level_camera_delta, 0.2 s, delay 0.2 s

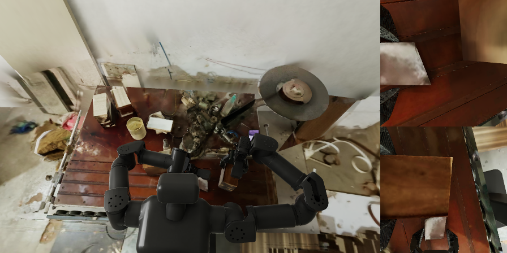R 237 1100 333, -5 99 -16, -96 0 29, 81. L 85 1302 312, 39 91 -15, -35 0 -94, 75. Camera 1307, 1 87 49, 100 -1 0

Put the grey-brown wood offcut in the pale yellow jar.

R500500500500500500458 L501500500500500500451
